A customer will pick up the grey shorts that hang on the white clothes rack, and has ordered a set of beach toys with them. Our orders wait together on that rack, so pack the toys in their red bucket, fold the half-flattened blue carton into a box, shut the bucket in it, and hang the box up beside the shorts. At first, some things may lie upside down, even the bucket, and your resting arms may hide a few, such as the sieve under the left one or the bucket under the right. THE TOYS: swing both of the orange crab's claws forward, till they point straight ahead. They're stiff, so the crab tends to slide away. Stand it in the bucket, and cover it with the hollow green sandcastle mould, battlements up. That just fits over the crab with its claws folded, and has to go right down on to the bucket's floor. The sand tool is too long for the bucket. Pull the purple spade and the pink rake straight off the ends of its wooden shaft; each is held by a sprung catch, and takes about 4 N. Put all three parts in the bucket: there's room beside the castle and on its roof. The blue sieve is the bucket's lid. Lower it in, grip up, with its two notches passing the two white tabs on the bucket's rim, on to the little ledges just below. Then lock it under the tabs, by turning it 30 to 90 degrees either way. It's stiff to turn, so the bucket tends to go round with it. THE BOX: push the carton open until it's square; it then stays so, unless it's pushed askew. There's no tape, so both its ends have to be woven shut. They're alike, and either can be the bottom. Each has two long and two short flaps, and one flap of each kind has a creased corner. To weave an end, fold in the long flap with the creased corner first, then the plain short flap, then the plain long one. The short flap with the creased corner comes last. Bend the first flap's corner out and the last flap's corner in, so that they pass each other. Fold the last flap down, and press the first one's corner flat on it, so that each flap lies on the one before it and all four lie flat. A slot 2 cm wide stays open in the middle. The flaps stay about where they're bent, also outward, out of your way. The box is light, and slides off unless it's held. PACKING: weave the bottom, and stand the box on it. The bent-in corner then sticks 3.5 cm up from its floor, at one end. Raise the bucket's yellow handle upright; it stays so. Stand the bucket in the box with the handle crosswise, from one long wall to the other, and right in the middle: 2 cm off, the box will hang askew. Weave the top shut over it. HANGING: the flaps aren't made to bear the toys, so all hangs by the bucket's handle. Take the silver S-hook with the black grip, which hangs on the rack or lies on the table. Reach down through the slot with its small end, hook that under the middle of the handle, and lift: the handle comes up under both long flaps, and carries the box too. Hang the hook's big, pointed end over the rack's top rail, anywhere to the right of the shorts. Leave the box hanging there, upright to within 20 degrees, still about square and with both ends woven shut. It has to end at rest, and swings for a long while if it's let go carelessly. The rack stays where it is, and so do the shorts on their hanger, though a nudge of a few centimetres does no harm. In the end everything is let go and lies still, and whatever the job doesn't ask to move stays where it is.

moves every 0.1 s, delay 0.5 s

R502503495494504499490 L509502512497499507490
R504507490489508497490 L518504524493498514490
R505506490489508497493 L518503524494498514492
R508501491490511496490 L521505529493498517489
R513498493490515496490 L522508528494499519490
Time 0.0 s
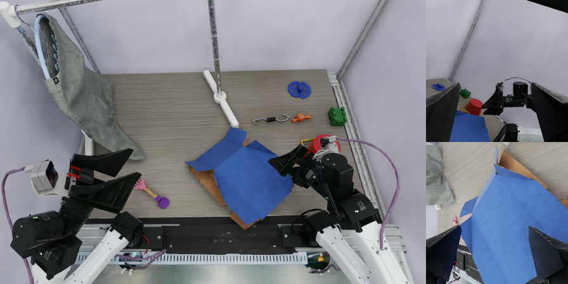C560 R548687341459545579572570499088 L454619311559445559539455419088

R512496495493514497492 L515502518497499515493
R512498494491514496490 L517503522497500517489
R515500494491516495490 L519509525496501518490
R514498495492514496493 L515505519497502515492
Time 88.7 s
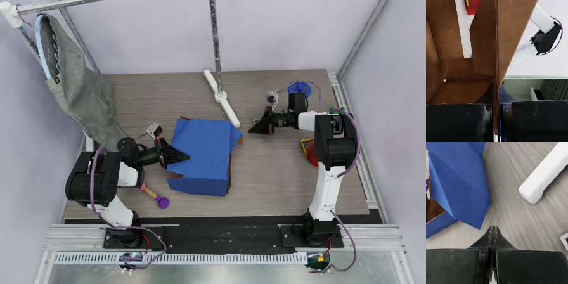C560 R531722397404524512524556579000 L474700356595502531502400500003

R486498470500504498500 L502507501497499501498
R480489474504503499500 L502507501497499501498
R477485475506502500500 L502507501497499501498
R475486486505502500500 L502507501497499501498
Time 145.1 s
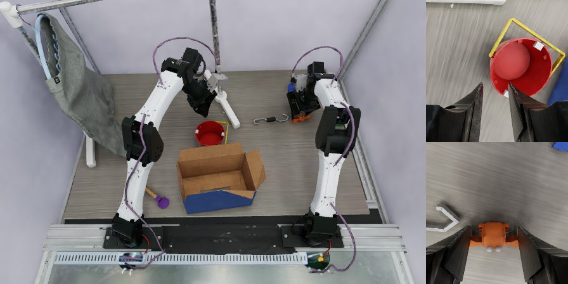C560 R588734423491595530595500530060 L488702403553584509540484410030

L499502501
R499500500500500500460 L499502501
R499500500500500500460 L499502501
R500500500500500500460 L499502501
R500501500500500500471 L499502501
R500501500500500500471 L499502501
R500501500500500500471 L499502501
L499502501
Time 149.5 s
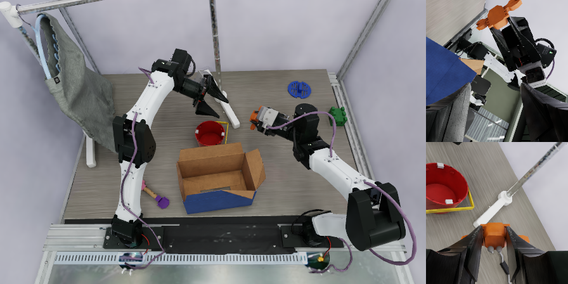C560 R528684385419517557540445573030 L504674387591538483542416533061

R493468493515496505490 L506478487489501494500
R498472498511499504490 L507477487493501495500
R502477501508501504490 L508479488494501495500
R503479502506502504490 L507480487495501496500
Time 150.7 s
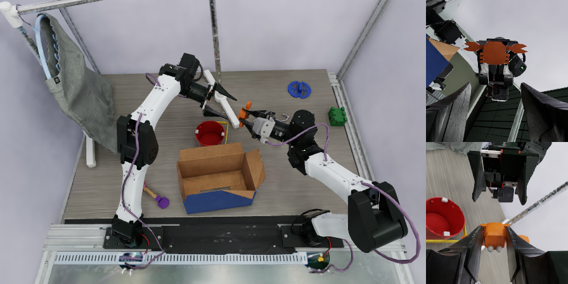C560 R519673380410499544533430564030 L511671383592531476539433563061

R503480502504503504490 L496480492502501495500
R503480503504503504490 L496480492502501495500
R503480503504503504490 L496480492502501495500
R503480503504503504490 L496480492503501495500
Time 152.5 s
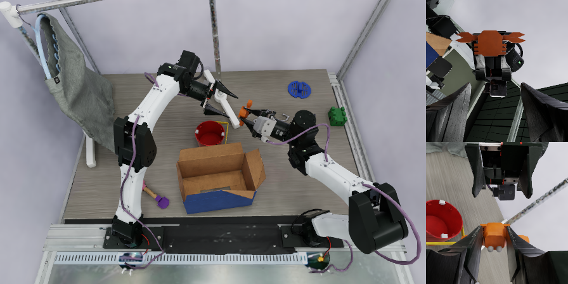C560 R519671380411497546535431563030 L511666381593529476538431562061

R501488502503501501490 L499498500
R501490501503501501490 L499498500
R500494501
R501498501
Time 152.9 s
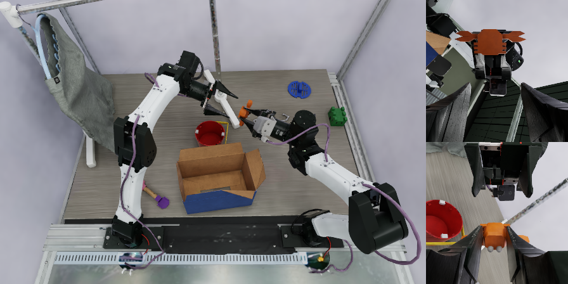C560 R519671380411497546535431563030 L511666381593528475537431562061

L499498500
L499498500
hold
L509502499500499500500
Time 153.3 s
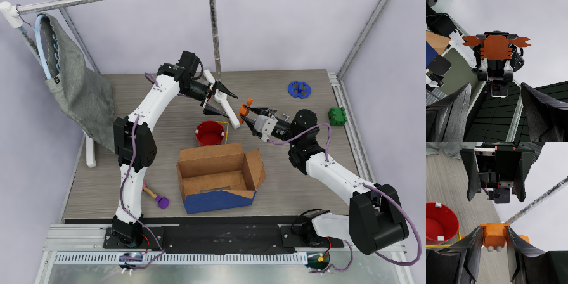C560 R519669380411495546536430561030 L511666381593528475537431562061

L519506498500498502500
L524507496
L528505496
L526506498502498502500
L524507502502496502500
L515506504503497501500
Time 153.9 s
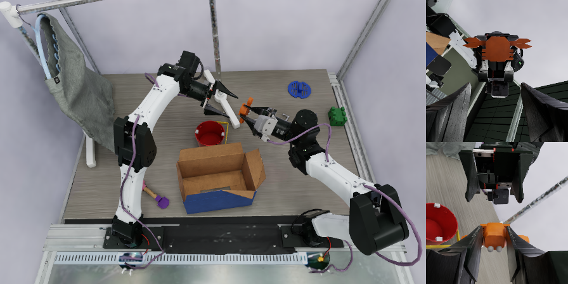C560 R519668380411494546536429561030 L512666381593528475537432563061

L508502504503498501500
L508502509504497501500
R499500501499501499490 L510506513503496501500
R499499500 L513509515503496501500
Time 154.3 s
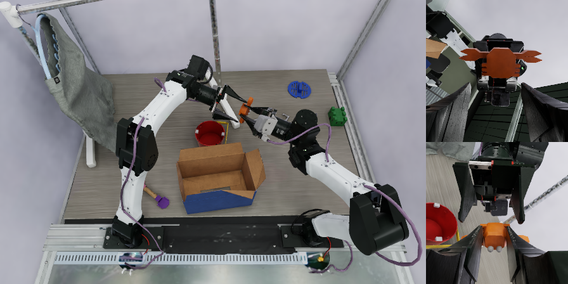C560 R519668380412494546536429561030 L519668377593526473538432563061

R498498500 L515513516503497502500
R498500498 L516519516502497503500
R497501497 L517523517501497504500
R497502497 L514524516500497504500
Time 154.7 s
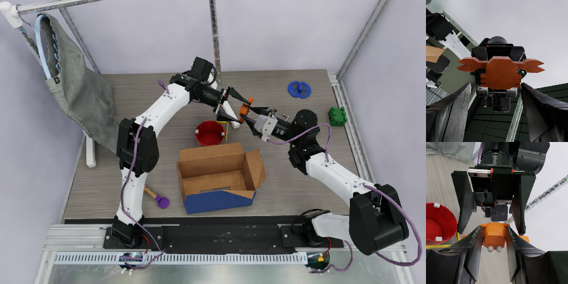C560 R519668380412494546536429561030 L522668377593526473537432563061

R497502496 L512525514498502500500
R497502496499498500490 L511523511497507496500
R496500495 L510522509497509495500
R495500493501495500490 L508524508496505498500
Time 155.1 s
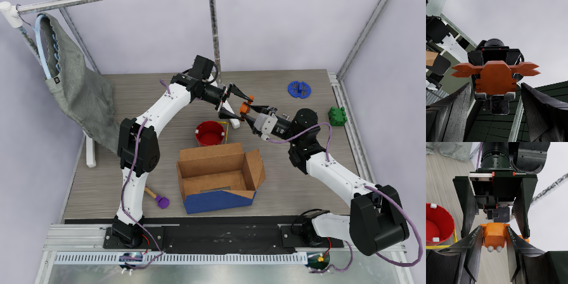C560 R519667381412494548537429560030 L523667379593524474535429561061

R495501492502493500490 L507524508497500503500
R496502493501494500490 L507523507498498505500
R497503495501495500490 L507523507498498505500
R495503494501494500490 L507523507498498505500
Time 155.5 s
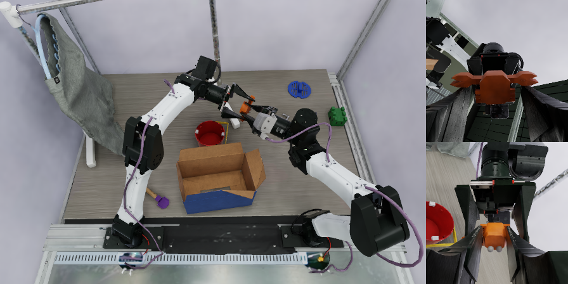C560 R520667382414495550539429559030 L526669381593521470535428560061

R495503494501494500490 L507523507498498505500
R495503494501494500490 L507523507498498505500
R495503494501494500490 L507523507498498505500
R495503494501495500490 L506522507498498505500
R495501494501495500490 L506520507498498505500
R495499493502495501490 L505515505499498504500
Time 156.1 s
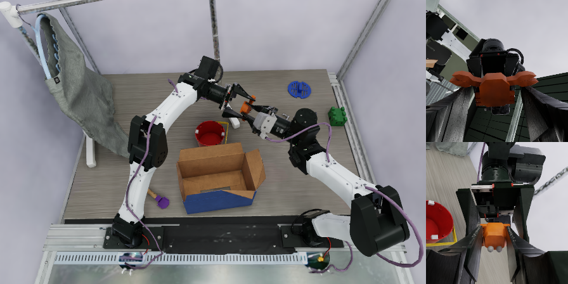C560 R520668382414495551539430559030 L526669381593517466535428560061

R496498494502496501490 L504509503500498503500
R496498494503496501490 L503506503501498503500
R496498494502496501490 L502506503501498503500
R496498494502496501490 L502506503501498503500
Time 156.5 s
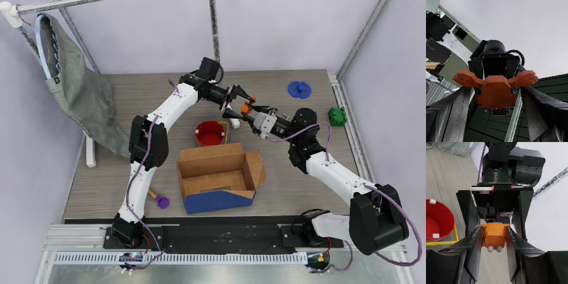C560 R520669382414496550538430561030 L526672382592517466536429561061

R496499494502496501490 L503506502501498503500
R496498494502496501490 L503506502501498503500
R496498494502496501490 L502506503501498503500
R496498494502496501490 L502506503501498503500
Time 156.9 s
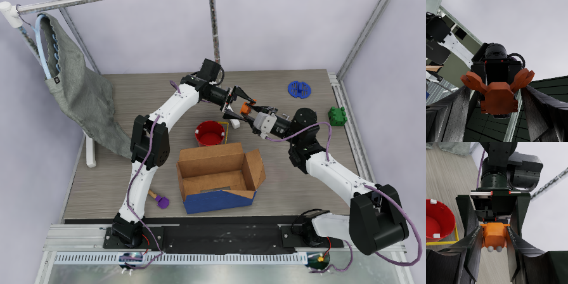C560 R520669382413496550538430561030 L527674382592518466536430562061

R496499494502496501490 L502506503501498503500
R496499494502496501490 L502506502501498503500
R496499494502496501490 L502506502501498503500
R497500495502497501490 L502505502501498503500
R497501495501497500490 L502504502
R498502496 L502504501
R499504497 L501502501
R499505497
R498505497
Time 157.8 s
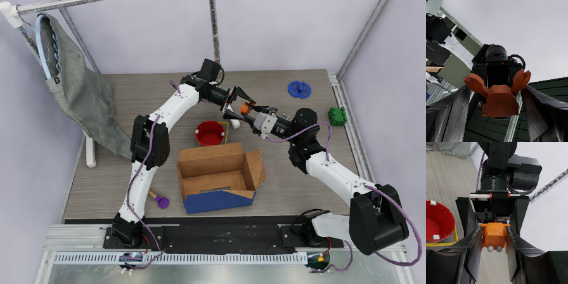C560 R520668382413495549538430560030 L527674382592519466536430561061

R499505497
R500506498
R501506499 L499497499
R500506499 L499497499
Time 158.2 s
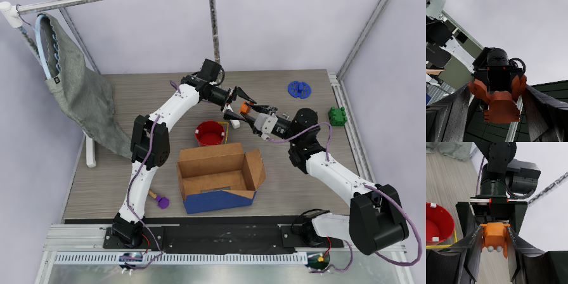C560 R520667381412494548537429560030 L527675383592520468537430561061

R500507499 L499497499
R500507500 L499495498501502498495
R501506500 L498493496501503497495
R501506500 L498492496501503497489
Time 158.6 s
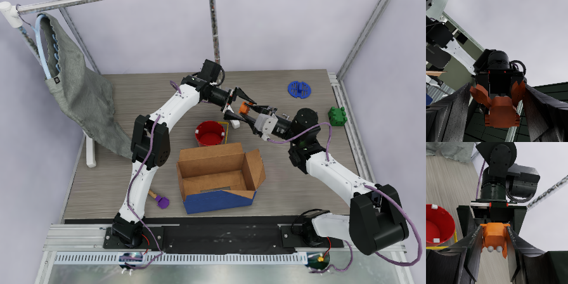C560 R519667380411493546536429560030 L528676383592521468537431562061

R501508500 L497492496501503497492
R501509500 L498492497500502498494
R501509501497501499490 L499493499
R502510501497501499490 L499494498499501498460
R501510501497501499490 L499494498499501498460
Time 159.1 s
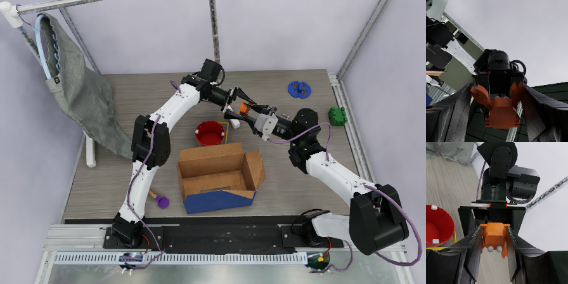C560 R519666380411493545536428559030 L528676383592521468538430561057

R502510502498502499490 L499496498498501498460
R502508503499503499490 L499496497498501499464
R503508503499503499490 L499496497498501499464
R503508503499503499490 L499496497498501499464
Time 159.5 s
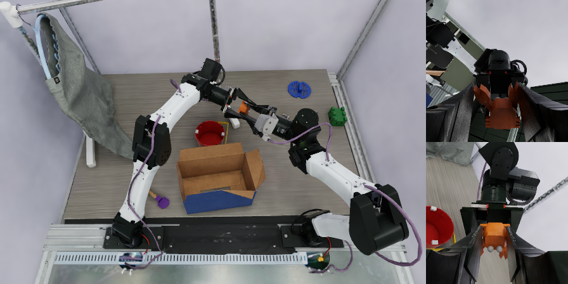C560 R519666380411492545536428560030 L528675383592522467538430560047

R503508503499503499490 L499496497
R503508503499503499490 L499496497
R503508503499503499490 L499496497
R503508503499503499490 L499496497
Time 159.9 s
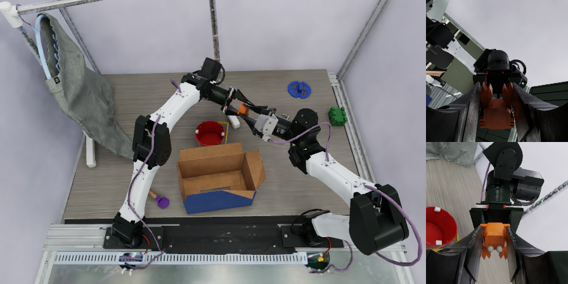C560 R518666379410493544535429561030 L528675383592522468538429560037

R503508503499503499490 L499496497
R503508503499503499490 L499496497
R503508503499503499490 L499496497
R503508503498503499490 L499496497
R503507503498503499490 L498496497497501499490
R503507503498503499490 L498496497
R503507503498503499490 L498496497
R503507503498503499490 L498496497
R503507503498503499490 L498496497
R503507503498503499490 L498496497
R503507503498503499490 L498496497
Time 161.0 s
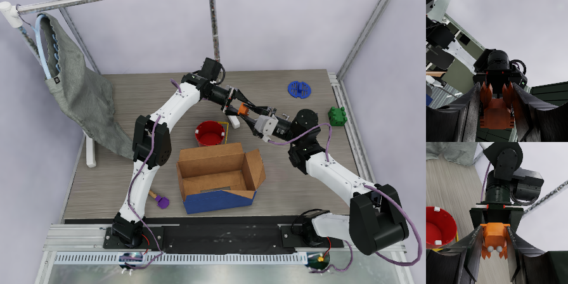C560 R518667379410492544535429560030 L528675383592522468538429559037

R503507504498503499490 L498495497
R503506504498502499490 L498495497
R502505503498502499490 L498494498
R502504503 L498494498
R501504503 L498494498
R501504503 L498494498
R501504503 L498494498
R502504503 L498494498
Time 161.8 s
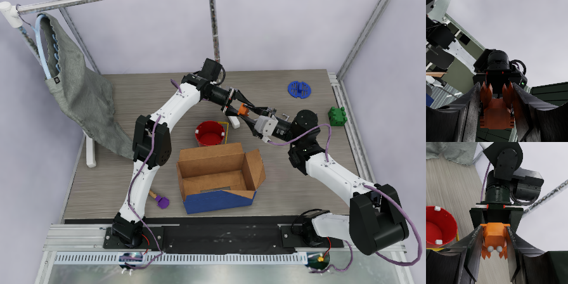C560 R518667379411493544536429560030 L528676383592522468538429560037

R502504503 L498494498
R502504503 L498494497
R501504503 L498494498
R501504503 L498494498
R501504503 L498493498
R501504503 L498493498
R501504502 L498493498498501499522
R501504502 L498493498498501499522
R501504503 L498493498498501499521
R499503499 L499495499
R497502496498496500490 L500495500503500498500
R496501495498495500490 L500496501504500498500
R495501494498495500490 L500496501504500498500
R495500494498495500490 L500497501505500498500
R495500494499495501490 L500497501505500498500
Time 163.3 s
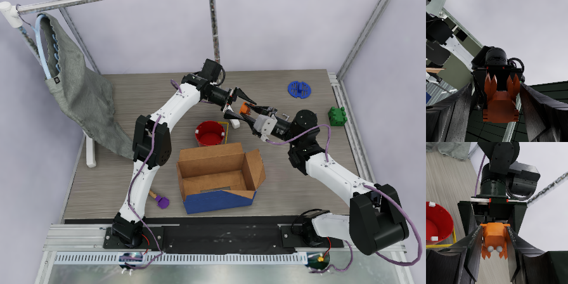C560 R520668381413494549538428558030 L527675382592520466538433563058

R495499494499495501490 L486493506505499498500
R495498494499495501490 L472490510505499497500
R495498494499495501490 L460486514505499496500
R495498493499494501490 L463489515505499496500
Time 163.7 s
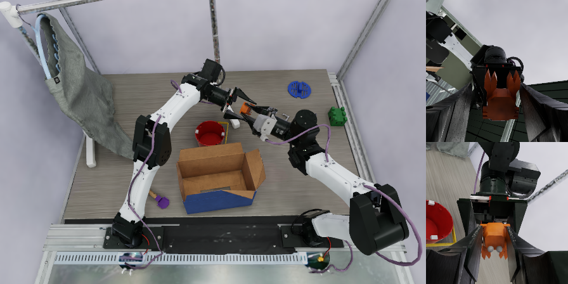C560 R520668381413494549538428558030 L527675382592520466538433564058

R494498493499494501490 L463495505509497503500
R494499493499494501490 L466500490511494510500
R494499492499494501490 L463500478516492514500
R494499492499494501490 L458497473522489517500
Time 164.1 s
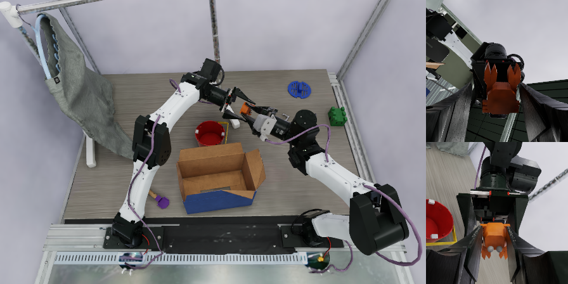C560 R520669382414495550538428558030 L525672382592519465538432563058

R494499492499494501490 L464489481526490513500
R486505498493496496490 L463494488529489513500
R478512503487499492490 L463507493527487515500
R479511505487500491490 L469518498521488514500
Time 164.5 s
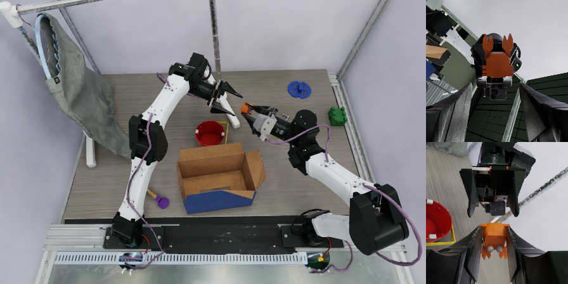C560 R520668382414494550539428558030 L515671384592521468538432563058

R474511507484501491490 L465515498520486516500
R476516508481503490490 L463509498522484517500
R479513507483502492490 L468509500519486515500
R478515505482502492490 L465507496517485516495
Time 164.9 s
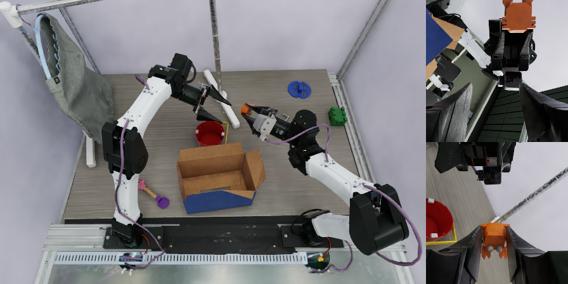C560 R519671382414499551537430561030 L503666372591537481541428555058

R480516505481503492490 L464507495516484516495
R480512503482502494490 L466513496512485516500
R477513503480502494490 L463512493511484517500
R478516502478503494490 L461509492511483519500
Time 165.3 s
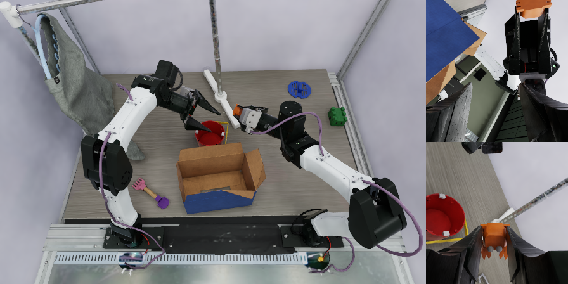C560 R513674384416513553533435568030 L495668367587548493544428553058

R479512501481502496490 L464513493508485518500
R477516500479503495490 L460512490508483519500
R477520499476504495490 L457512489508482521500
R480512499481503497490 L463515494506484518500
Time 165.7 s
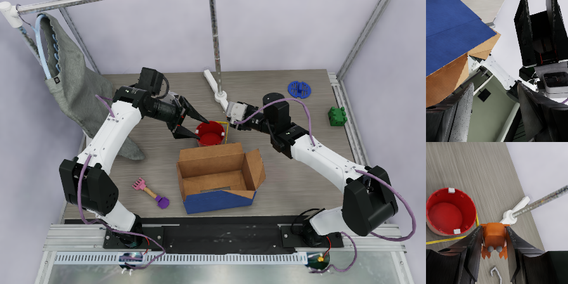C560 R508680386420529553530443576030 L487668361582557508546427551054

R479515498480503496490 L460512492506483520500
R480519497478503494490 L458513492506482521500
R475520500476504492490 L453514488506480525494
R473525499474504491490 L449511485506479526494
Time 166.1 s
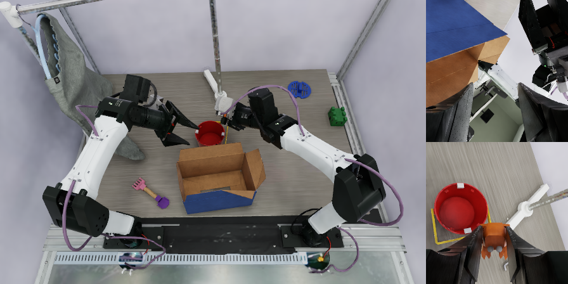C560 R504686388426545550530454584030 L479667356573565521549429551054

R476530495472505490490 L448508485506478527494
R478531492471505490490 L447508486505478528500
R478530491470505490490 L447510487504478529500
R478530488469505491490 L447508488504478530500
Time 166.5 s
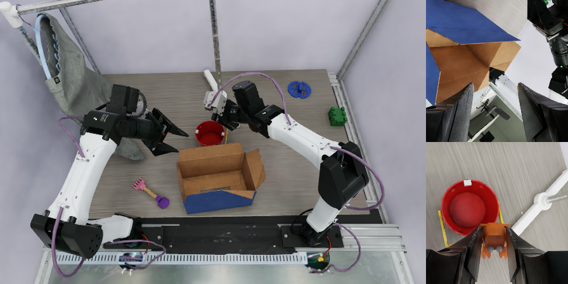C560 R498693391434561544531468590030 L469668349558573535552433554052

R484519487477502494490 L448512488504479531500
R491510485485499498490 L447516488503478532500
R497501482490498500490 L451522492503479531500
R495493486494498503490 L455527496503479531500
